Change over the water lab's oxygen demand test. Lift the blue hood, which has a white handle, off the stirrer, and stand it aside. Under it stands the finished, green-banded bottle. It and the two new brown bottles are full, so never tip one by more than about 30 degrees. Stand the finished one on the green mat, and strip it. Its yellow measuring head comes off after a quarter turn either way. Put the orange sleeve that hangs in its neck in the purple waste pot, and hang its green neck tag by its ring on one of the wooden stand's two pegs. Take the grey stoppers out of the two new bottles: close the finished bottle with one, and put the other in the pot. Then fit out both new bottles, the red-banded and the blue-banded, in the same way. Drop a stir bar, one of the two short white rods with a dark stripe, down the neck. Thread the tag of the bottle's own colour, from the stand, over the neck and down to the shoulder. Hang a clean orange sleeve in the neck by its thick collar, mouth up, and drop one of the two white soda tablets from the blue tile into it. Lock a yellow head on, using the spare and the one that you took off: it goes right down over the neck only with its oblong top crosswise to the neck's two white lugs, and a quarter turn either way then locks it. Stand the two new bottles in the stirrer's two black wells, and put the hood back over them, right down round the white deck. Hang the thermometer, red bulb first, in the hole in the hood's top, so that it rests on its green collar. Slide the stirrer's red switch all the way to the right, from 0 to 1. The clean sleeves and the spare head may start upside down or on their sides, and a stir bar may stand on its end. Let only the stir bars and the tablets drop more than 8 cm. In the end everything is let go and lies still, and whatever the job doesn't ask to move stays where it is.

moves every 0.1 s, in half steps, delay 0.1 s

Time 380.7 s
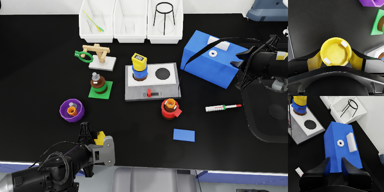C561 R566619348468568566559459570022 L454662299510583555499445583053

L519540506507522507490
L514534503505518506490
L510530501503516506490
L512520501503516506490
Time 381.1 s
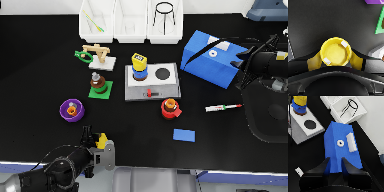C561 R566619348468568566559459570022 L453667299512582556503443582053

L514514503503516508490
L514510505505516508490
L514510505505516508490
L514510503503516508490
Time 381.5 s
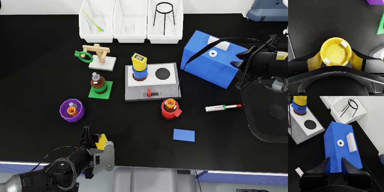C561 R566619348468568566559459570022 L453668299512582556502443582053

L514510503503516508490
L514510503503516508490
L514510503503516508490
L514510503503516508490
L514510503503516508490
L514510503503516508490
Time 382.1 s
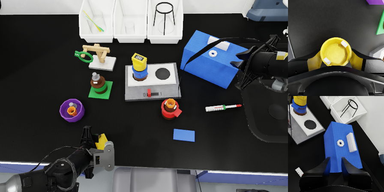C561 R566619348468568566559459570022 L453668299512581557503442582053

L512508501501514508490
L506508497501510506490
L504508498498508504490
L504510498498508504490
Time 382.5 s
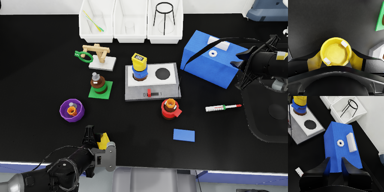C561 R566619348468568566559459570022 L455668300513581558506441581053

L504510498498506504490
L504510496498506504490
L502508496498506504490
L502508496499506506490
L502508498499506506490
L502508498499506506490
L502510496498506504490
L502510496498506504490
R462506499494488505540 L500510496498506504527
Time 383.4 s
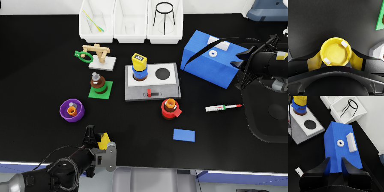C561 R566619348468568566559459570022 L455668300514581557507441581053

R424512501489474507540 L500510498498506504527
R377520493481458512537 L500508498498506504522
R348530485477448514517 L500510496498504504500
R337532472475444514506 L501496488
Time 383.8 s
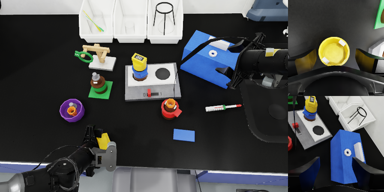C561 R554620348458569558550464579070 L455668301514580558509440580077

R334530465475444512500 L502478482500502500500
R340532460477446510500 L500462474
R346536458481450510500 L494446472
R399526467485466507500 L470432481494480499500
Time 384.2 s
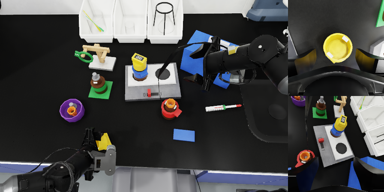C561 R528624345440572535525475593073 L456665297515581557509442581078

R446514475490482505500 L447424489486462495500
R482502483492492505500 L420438525492448499500
R491498485494494505500 L405454557502444504500
R493498487494494505500 L406480567509450511500
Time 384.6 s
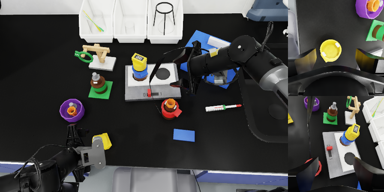C561 R519627343436572527517478596073 L446655296504584554487447584078

R493500487494494505500 L415496564509458513500
R493500487494496503500 L435496560511470511500
R495500484494496503500 L449494559511476507500
R495500484492496505500 L462492552508484503500
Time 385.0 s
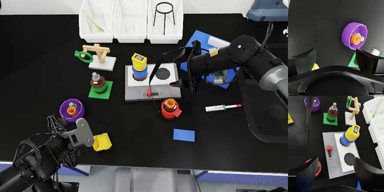C561 R519627343436572527516478596073 L431654305485583554466444576078

R495502484492496503500 L470492549508488501500
R495502486492496503500 L485490537508496501500
R495500486492496505500 L499488528508502501500
R495502484492496503500 L506488522506506503500
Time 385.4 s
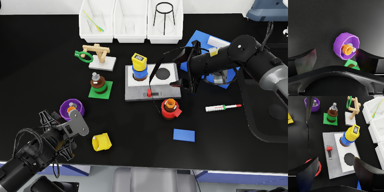C561 R519627343436572527516478596073 L426654309479582553458443571078

R495502484494496503500 L506488520506506503500
R495502484492496503500 L506488520506506503500
R495502484492496503500 L506490518506506501500
R495502484494496505500 L508490517506506501500
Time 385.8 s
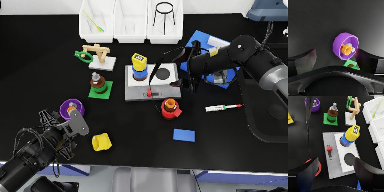C561 R519627343436572527516478596073 L426654309479582554458443571078

R495502486492498503500 L508490517506506501500
R495502486494496503500 L508490517506506501500
R495502484492498503500 L508490517506506501500
R495502484492496503500 L508490517506506501500
R495502486492496503500 L505490516504506502500
R495502486494496503500 L505494512
R495502484494496503500 L503496506
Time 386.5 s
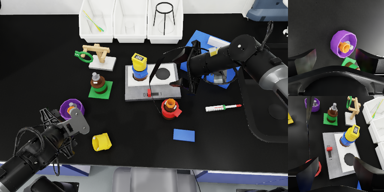C561 R519627343436572527516478596073 L427653311480581556460441570078

R495502484494496503500
R495502484494496503500
R495502484494496503500
R495502484494496503500
R469512471488488503500
R446520461484480503500
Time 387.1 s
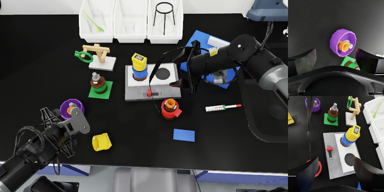C561 R519627343436572526515479597073 L427653311480580556461441571078

R412530442480468502500
R391532429478460502500
R378528417478456506500
R376526411479456508500
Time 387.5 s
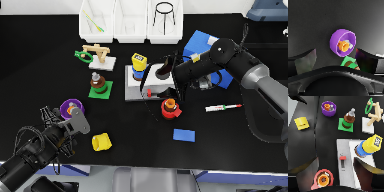C561 R505632334433573507499489599073 L427653311480580556461441571078

R418514437485470507500
R459502464490484505500
R489494485494494503500
R497492492
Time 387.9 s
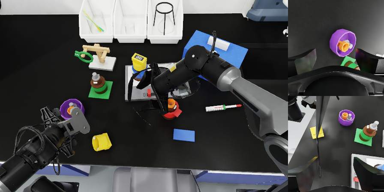C561 R492636326431572493484495599073 L427653311480580556461441571078

R497492492
R497494490
R499494490
R499494490
R499494490
R499494490
R499494490
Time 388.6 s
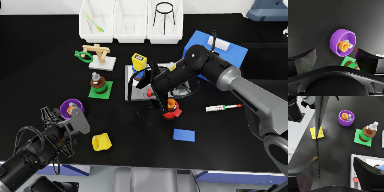C561 R492635326431572493484495599073 L427653311480580556461441571078

R499494492
R498494496
R498496498
hold
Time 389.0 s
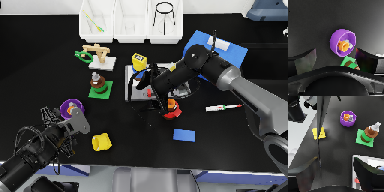C561 R492635325431571491483496598073 L427653311480580556461441571078

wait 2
R473508490500494504500
R444520481499488508500
R410536458497476510500
R388548440495468512500
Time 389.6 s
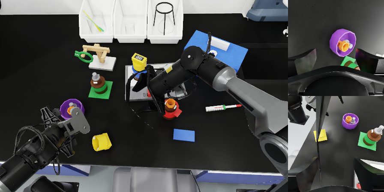C561 R487637323430570487479498598073 L427653311480580556461441571078

R387552428495468512500
R391552423495468512500
R411544430497474510500
R424538437497478508500
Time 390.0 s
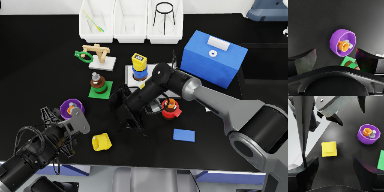C561 R469647311430565471462500592073 L427653311480580556461441571078

R443532451499484506500
R454528460501486506500
R467524471500490504500
R474520478500494504500
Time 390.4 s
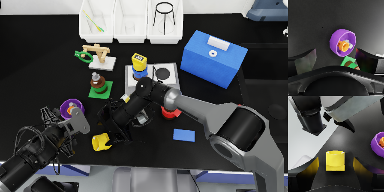C561 R460655303432563463454502589073 L427653311480580556461441571078

R485508487
R491498493
R496490496
R498488496
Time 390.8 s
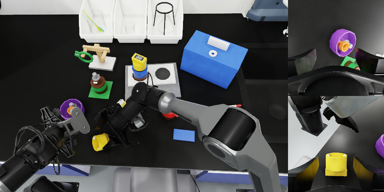C561 R457658301432562462453502588073 L427653311480580556461441571078

R500486496
R500486496
R500486496
R499486494
R500486496
R500488496
R500488496
R500486496
R500486496
R500488496
R500488496
R500486496
R500486496
R500488496
R500488496
R500486496
R500488496
R500488496
R500486496
R500488496
R500488496
R500488496
R500488496
R500486496
R500488496
R500488496
R500488496
R500488496
R500488496
R497504492
R497520488500500500500
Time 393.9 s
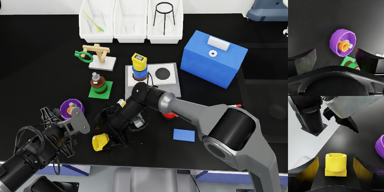C561 R457658301431562462453501588073 L427653311480580556461441571078

R497522488
R497532492
R497534494500504498500
R497538494
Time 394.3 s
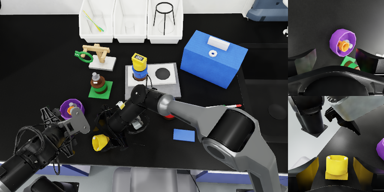C561 R456659300431561463452500588073 L427653311480580556461441571078

R498538496
R496536498
R496534498
R496532500498502498500
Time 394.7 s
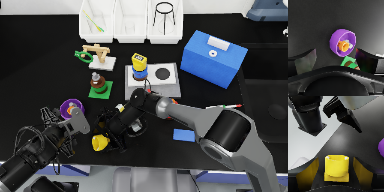C561 R455662299430561464453500589073 L427653311480580556461441571078

R494526501
R496520500
R500516500
R502512500
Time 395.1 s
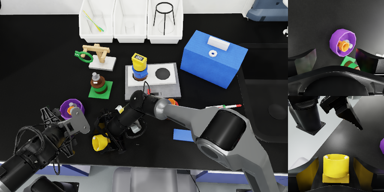C561 R454665299430561464454500589073 L427653311480580556461441571078

R502512500
R502512500
R502512500
R502510500
R502510500
R502510500
R502508500
R502508500
R502508500
R502508500
R502508500
R502506500
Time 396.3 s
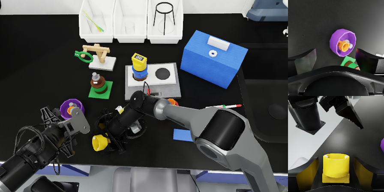C561 R454666299430561464454500589073 L427653311480580556461441571078

R502504500
R502504500
R502504500
R502504500
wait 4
R502502500500500498460
R502502500500500498460
R502502500500500498460
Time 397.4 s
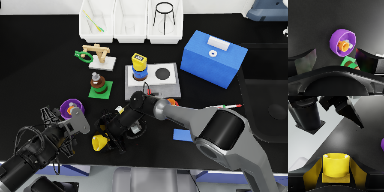C561 R454666299430561464454500589056 L427653311480580556461441571078

R500500500500500500460
R500500500500500500460
R500500500500500500460
R500484502
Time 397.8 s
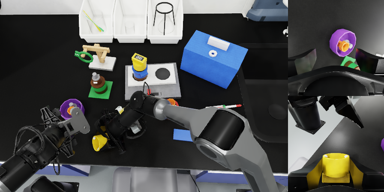C561 R454666299430561464454500589052 L427653311480580556461441571078

R498468502502500502490
R500460504
R500454504
R500452502
R500454500498500502490
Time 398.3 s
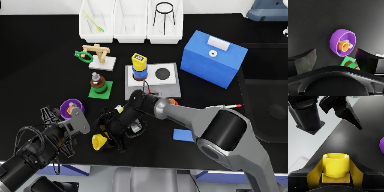C561 R454664300431562464454500589052 L427653311480580556461441571078

R500462500
R500470502
R500476502
R498478502
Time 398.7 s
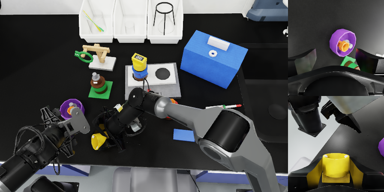C561 R454661299431563464454502589052 L427653311480580556461441571078

R498476504
R498478504
R498478504
R498478504
R498478502
R498478502
R500480504
R500484504
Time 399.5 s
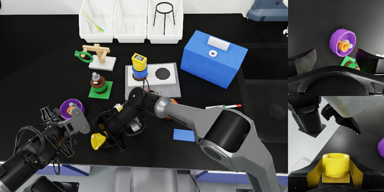C561 R454661299431562464454501589052 L427653311480580556461441571078

R500484502
R498484502
R498484502
R498486502
R498486502
R498486502
R500486502
R500486502
R500488502
R500490502
R500490502
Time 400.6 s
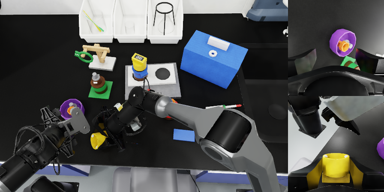C561 R454660299430562464454501589052 L427653311480580556461441571078

R498492502
R498494502
R498496500
hold
